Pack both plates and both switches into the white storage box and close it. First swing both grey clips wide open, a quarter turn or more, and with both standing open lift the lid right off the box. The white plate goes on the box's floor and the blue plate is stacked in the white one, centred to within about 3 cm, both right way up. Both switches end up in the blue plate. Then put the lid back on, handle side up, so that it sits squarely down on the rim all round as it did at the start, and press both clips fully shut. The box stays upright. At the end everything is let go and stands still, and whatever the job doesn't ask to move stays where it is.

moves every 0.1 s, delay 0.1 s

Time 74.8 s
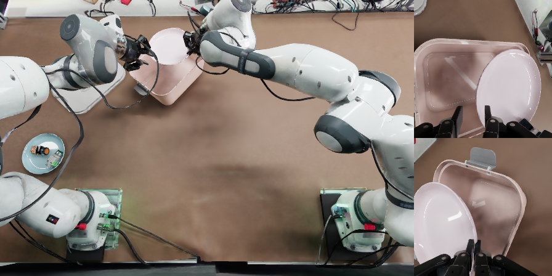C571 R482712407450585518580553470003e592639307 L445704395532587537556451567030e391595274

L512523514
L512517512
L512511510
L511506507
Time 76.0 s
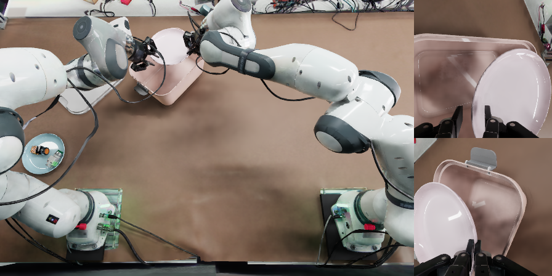C571 R482712407450585518580553471003e592639307 L448712400533588535555452568030e395598282

hold
hold
hold
hold
L499500501500500500470
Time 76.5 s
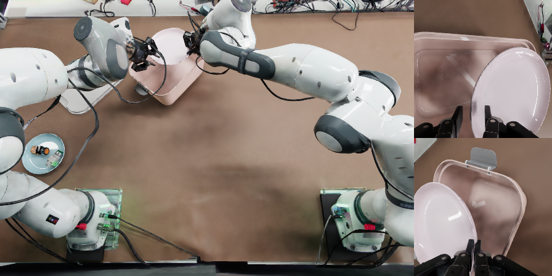C571 R482712407450585518580553471003e592639307 L449712400533588535555452568030e396598282

L499500500500500500470
L499500500500500500472
L499500500500500500488
R498500498
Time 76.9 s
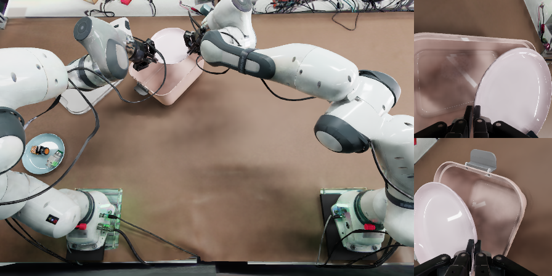C571 R482712408450585518579553471003e592639307 L449712400533588535555452568003e396598283

R498500498
R498500498
R498500498
R498500498
R498500498
R498500498
R498500498
R498500498 L501499500
R499500498
R499500498
R499500498
R499500498
R499500498
R499500498
R499500498
R499500498
R499500498500499500521
R499500498500499500521
R499500498500499500520
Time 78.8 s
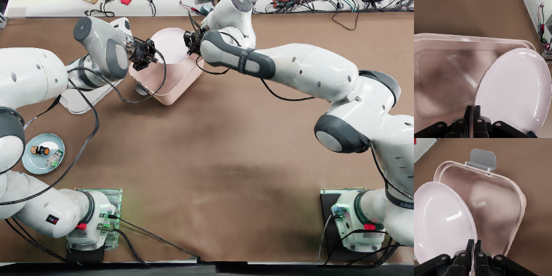C571 R482713407450585518580553471010e592639307 L449712400534588535555452568003e396598283

R502499503500501500508
R510493507 L495502500
R515486507 L495502500
R523474503 L495502499
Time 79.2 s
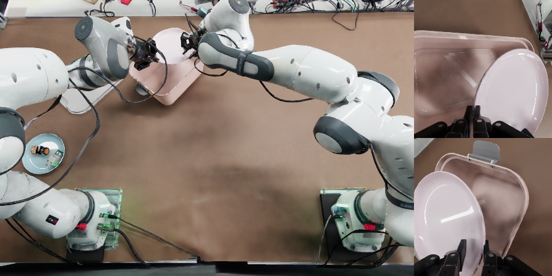C571 R480712405450585517580553472024e591638307 L450712400534587535556451568003e396598282

R530464498500502501500 L496502499
R541464490501501505500 L497502499
R551468483502501509500 L499502498
R556481478503501512500 L499511498
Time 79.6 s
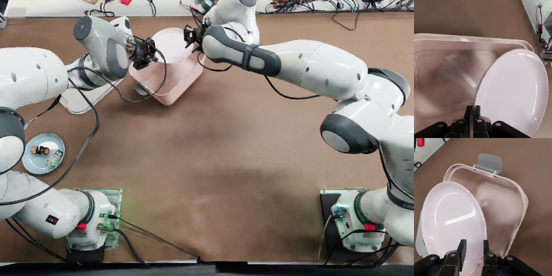C571 R484704408447583519578556473024e595633305 L449712401534587535555451568003e396598283

R558495473503501513500 L500518499499500501497
R550503472503500510500 L501534501499500502497
R542505474502500507500 L503547503
R530502480501501504500 L505558506501499503497
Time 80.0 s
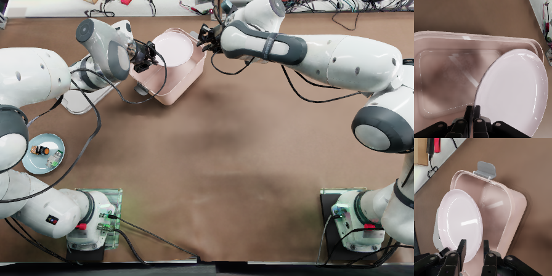C571 R495702405436574522570568476024e604620302 L448717399533588533555453569003e397599285

R521499485 L506564508502499504497
R515497489 L506562510501499504497
R512497491 L506556512500500503497
R511497493 L506548514499500503497
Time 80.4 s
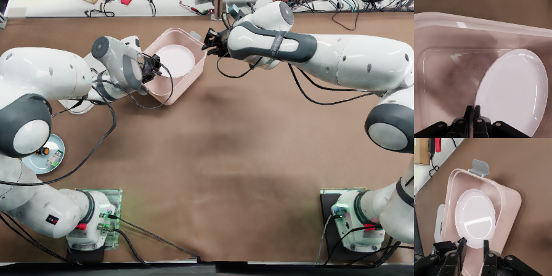C571 R499702402434572522568569476024e608617301 L449735398529590533557457570003e403605294

R511497494 L505542514499500503497
R511498493 L505534514499500503497
R509499494 L503533508498500503497
R506501496 L502527507499500503497
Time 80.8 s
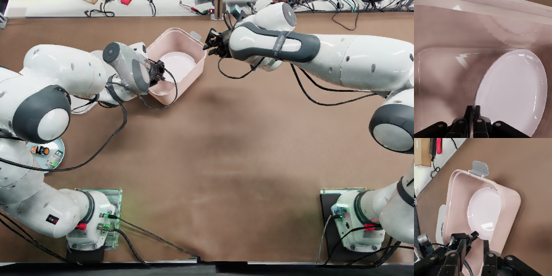C571 R501701401434572523567570476024e609615300 L450748400526592530558460571003e407611302

R503502498 L503521508
R500502500 L503513507
R498502501 L503507506
R497501502 L503504505
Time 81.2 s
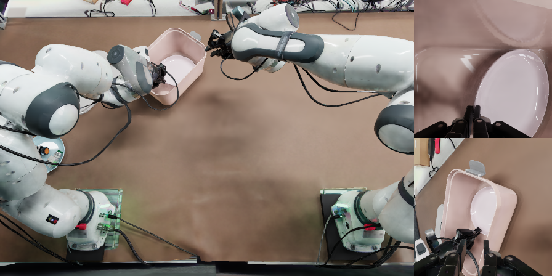C571 R502702400435572523568569475024e611614299 L449753400525593528558462572003e409615306

R497500502 L503503505
R498500503 L503503505
R498500503 L503503505
R498500503 L503503505
R498500503 L502502504
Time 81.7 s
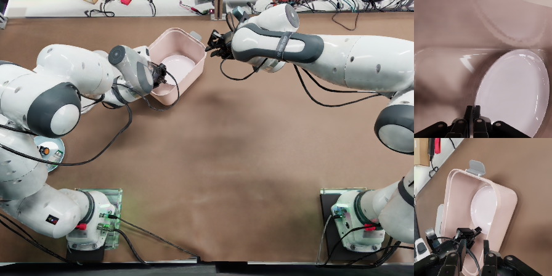C571 R502702400435572523568569475024e611614299 L450754401525592529558462572003e409615306

R498500503 L501501502
R498500503
R498501503
R498501502
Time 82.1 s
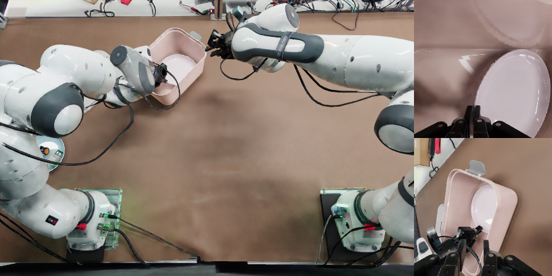C571 R502701400435572523568569475024e611614299 L451754402524592530559462571003e410616307

R498502502
R498502502
R498502502
R499502501
hold
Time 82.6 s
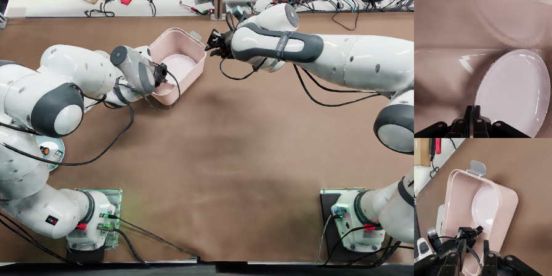C571 R502701400434572523567570475024e610614300 L451754402524592530559462571003e410616307

hold
hold
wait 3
L500500499
L500499499499500501516
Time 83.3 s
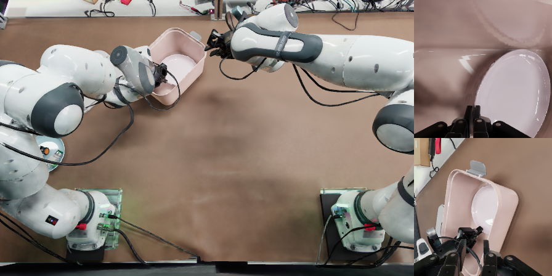C571 R502702400434572523567570475024e610614300 L451754402524592530559462571003e410616307

L500499499499500501516
L500499499499500500515
L502499498
L503491498
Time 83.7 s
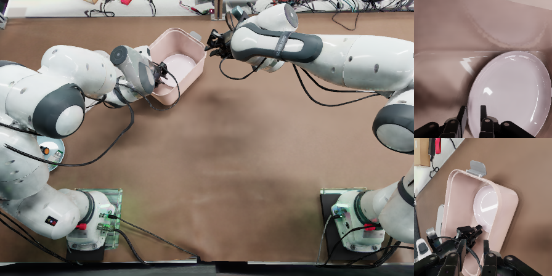C571 R502702400434572523567570475024e610614300 L450754402523592530559462571019e411616306

L503482498
L502463499
L501446498
L501430496
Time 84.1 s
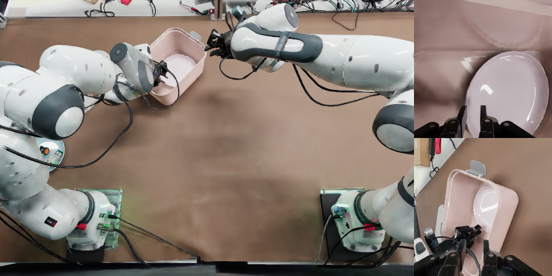C571 R502702400434572523567570475024e610614300 L450751403523593529559463571019e410614304

L500422493
L497424488499501499507
L494430485499502499507
L486447481499507499507
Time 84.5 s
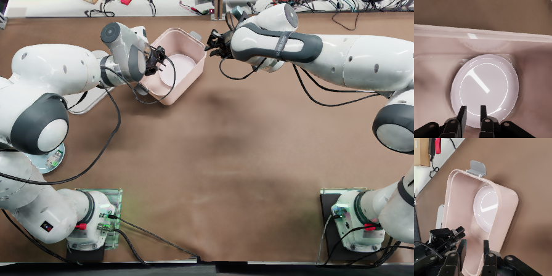C571 R502702400434572523567570475024e610614300 L451730405524593529559462571022e407606294

L480462479500511499500
L466477474500520500500
L455485471501528500500
L441490467501536498500
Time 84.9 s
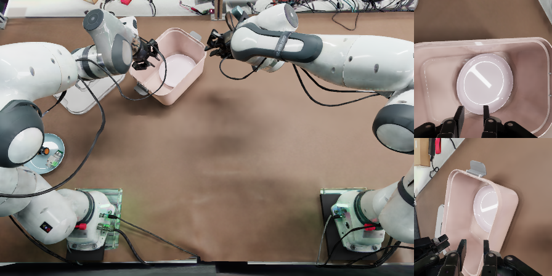C571 R502702400434572523567570475024e610614300 L445719401526593526568463564026e400601287

L454491473501529497500
L449491469501533495500
L445494465502539495500
L436498461502547493500
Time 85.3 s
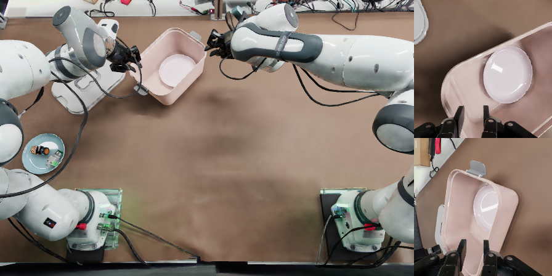C571 R502702400434572523567570475024e610614300 L427719394532594514585465539026e392598283

L427503460502550493500
L425506461502551492500
L425510463502552493500
L425513466502553495500
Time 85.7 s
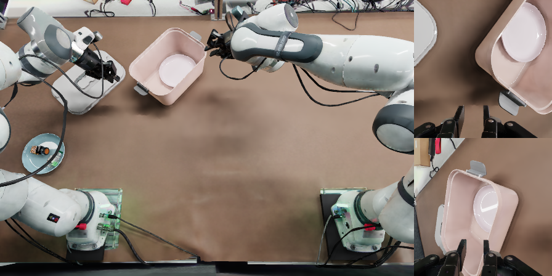C571 R502702400434572523567570475024e610614300 L401722378540591492590459488026e385598284

L423517471502553497500
L422521474501553497500
L421524475500554498500
L419525475499554498500
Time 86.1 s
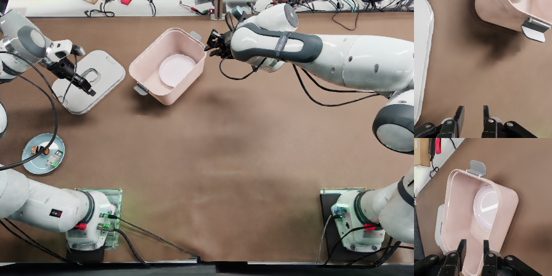C571 R502702400434572523567570475024e610614300 L379725368534590475574457448026e382599287

L419524475498554497500
L419523475498554497500
L419522474498553497500
L420522474498553497500e487507512
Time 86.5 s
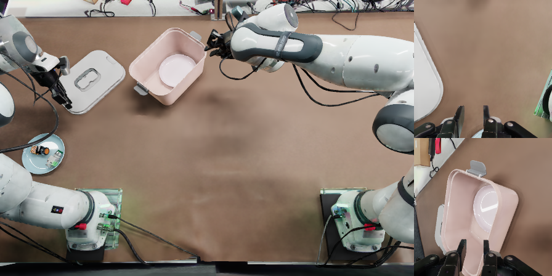C571 R502702400434572523567570475024e610614300 L354732357516589458537455419026e380602294

L429526476499547497500e486506509
L440531476500541496500
L461537478500530496500
L476540479500521496500
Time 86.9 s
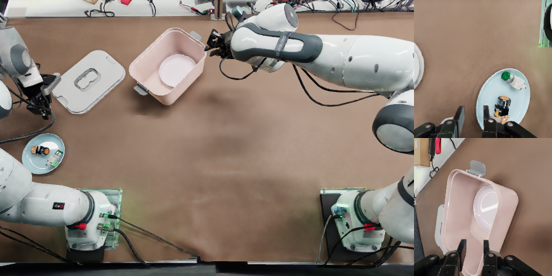C571 R502702400434572523567570475024e610614300 L329739347495588452496452412026e377604297

L490536486501513497500
L496530492501509498500
L499520498502507498500
L500512502502506498500
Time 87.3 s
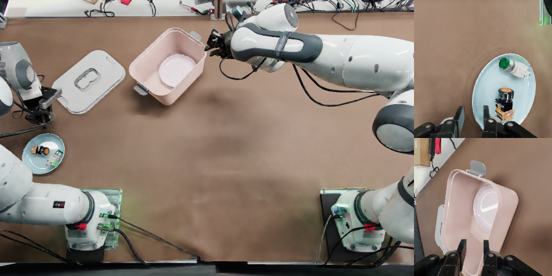C571 R502702400434572523567570475024e610614300 L326747342492587452489451413026e376605299

L500507504502505497500
L500506505502504497500
L500505505502504498500
L500505505502504498500
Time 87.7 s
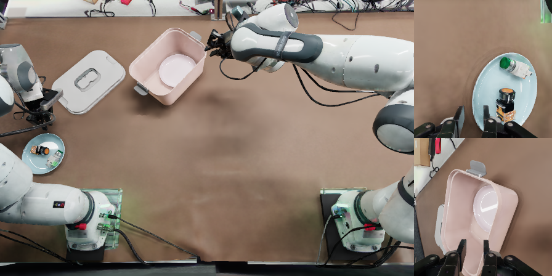C571 R502702400434572523567570475024e610614300 L326748342492587452488451413026e376606300

L500505504501503498500
L500504502
L500503501
L500502500
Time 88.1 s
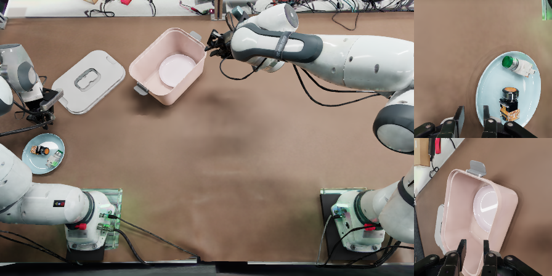C571 R502702400435572523568570475024e610614300 L326749343492588453485453413026e376606300

hold
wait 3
L499505497
L498510492
L497519487
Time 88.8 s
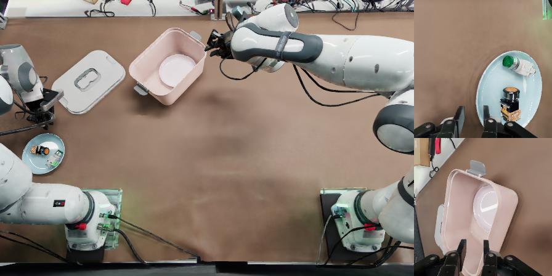C571 R502702400435572523568570475024e610614300 L326750342492588453484453413026e375606300

L496526483
L496525483
L497522485
L498516489
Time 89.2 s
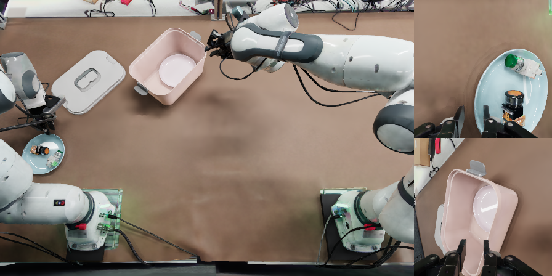C571 R502702400435572523568570475024e610614300 L325756338491588453485452413026e375608303

L500512491
L501507495
L501503497
L502501498
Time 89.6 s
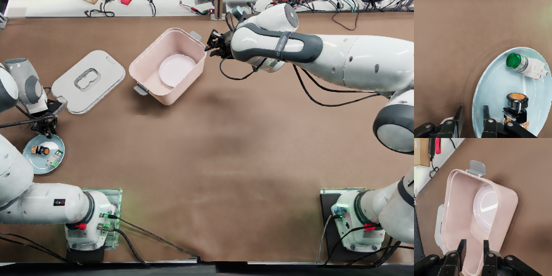C571 R502702400435572523568570475024e610614300 L324760336491588453484452414026e374609305

L502500499
L502500499
L502500499
L502500499
L502500499
L502499500
L502499500
L502499501
L502499501
L502499500
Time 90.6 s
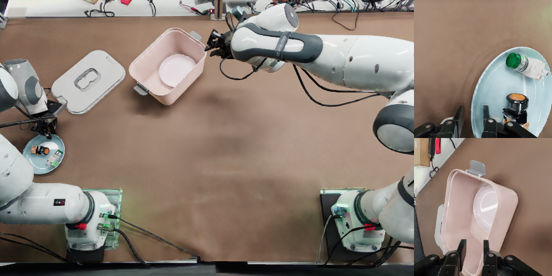C571 R502702400435572523567570475024e610614300 L324761336491588453484452414026e374609305

L502499500
hold
hold
hold
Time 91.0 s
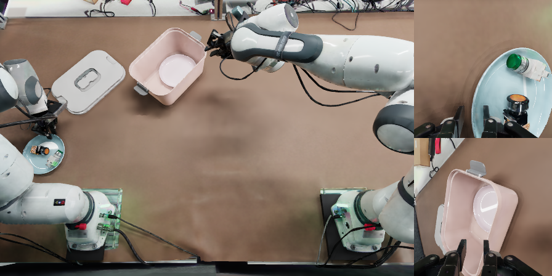C571 R502702400435572523567570475024e610614300 L325761336492588453485452413026e374609305

hold
hold
hold
hold
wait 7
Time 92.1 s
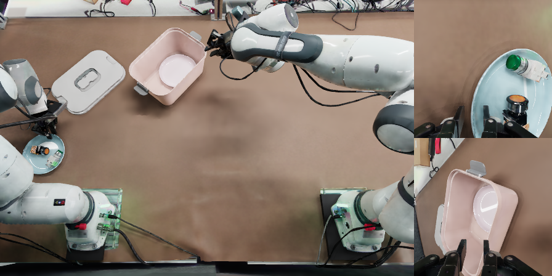C571 R502702400435572523567570475024e610614300 L325760336492588453485453413026e374609305

hold
L499500500500501500474
L499500500500501500474
L499500500500500500476
L500500500500500500492
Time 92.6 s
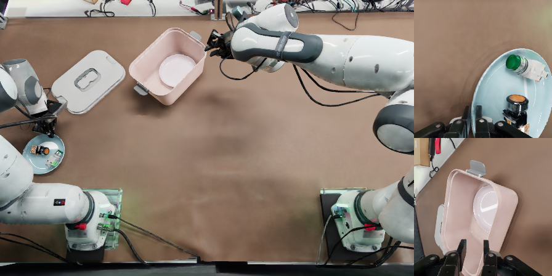C571 R502702400435572523567570475024e610614300 L325760336492588453484453413005e374609304

hold
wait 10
L500492500499500501497
L500484500497500501497
L506470503495496501497
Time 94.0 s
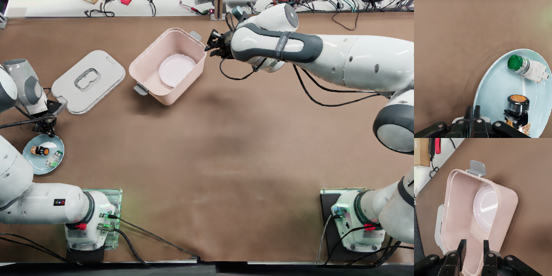C571 R502702400435572523567570475024e610614300 L325760336492588453484453413003e374609304

L512457506493492502497
L527451516494483502497
L541451524495474502497
L554455530497466502497
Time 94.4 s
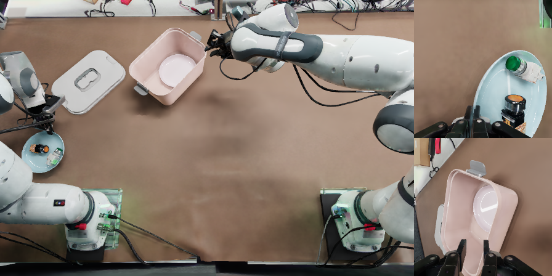C571 R502702400435572523567570475024e610614300 L330751337498586449492449414002e375606301

L561458533497462502497
L564461534497460502497
L565461534496459502497
L565461534496458502497
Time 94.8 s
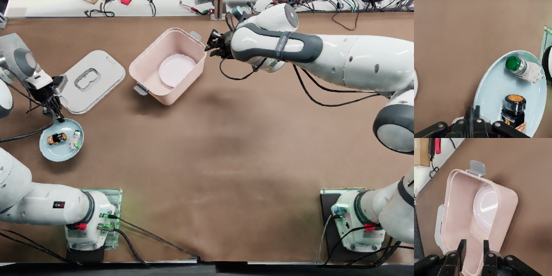C571 R502702400435572523567570475024e610614300 L348740347517586452523449417002e378604297

L565460534496458501497
L565460533496458501497
L566460533496458501497
L567462533496458501497
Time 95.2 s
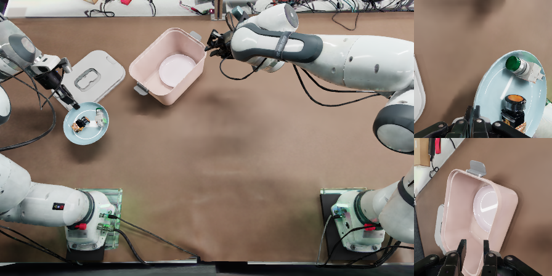C571 R502702400435572523567570475024e610614300 L368730358536585462555448435002e379602293

L569464532497457500497
L571470531497456500497
L572475531498455501497
L572480530498454501497
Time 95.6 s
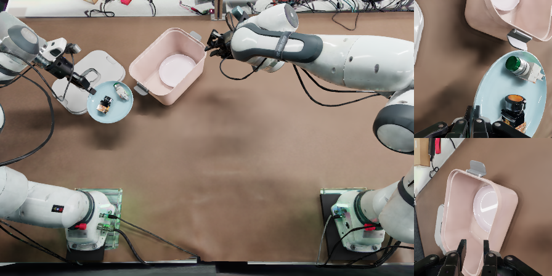C571 R502702400435572523567570475024e610614300 L388720370549585480577447465002e381598286

L573483531498454500497
L573485531498454499497
L573487531498454499497
L572488532498454499497
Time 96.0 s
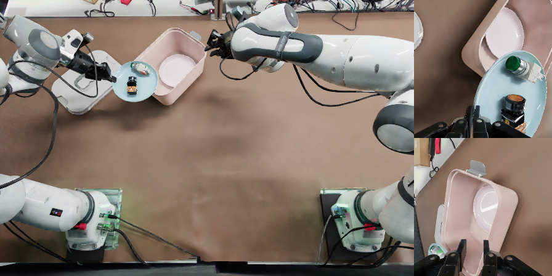C571 R502702400435572523567570475024e610614300 L410716381553585504585447503002e384596278

L572488533498453499497
L569488533498455498497
L567489533498458498497
L557491530499464497497
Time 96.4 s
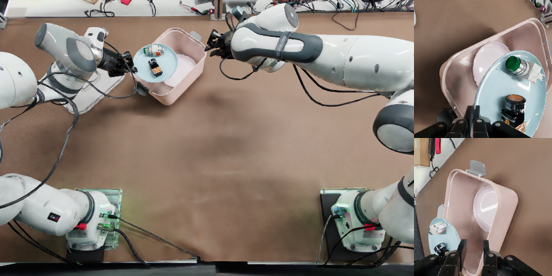C571 R502702400435572523567570475024e610614300 L431713390545585527575448541002e388595275

L548496529499469498497
L535501526499477499497
L527503525499483500497
L518504522499490500497
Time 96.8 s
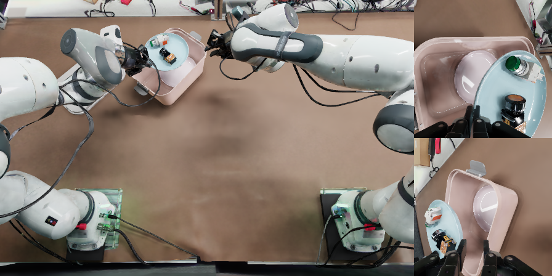C571 R502702400435572523567570475024e610614300 L444711394537584539558446561002e393596276

L512503519499494500497
L509503516
L508502515
L508502514
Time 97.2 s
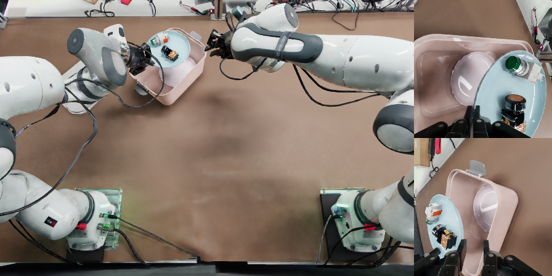C571 R502702400435572523567570475024e610614300 L446711396535585540554447565002e394597278

L508502514
L507503512
L505503509
L503503505
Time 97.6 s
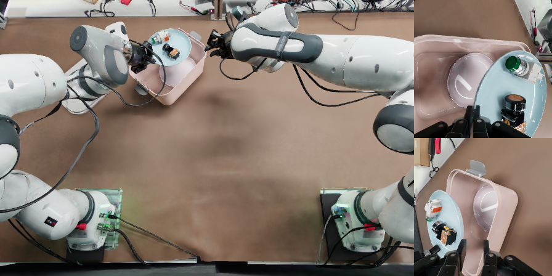C571 R502702400435572523567570475024e610614300 L447711398534585541554447565002e395597280

L502501501
hold
L499497498
L498497498
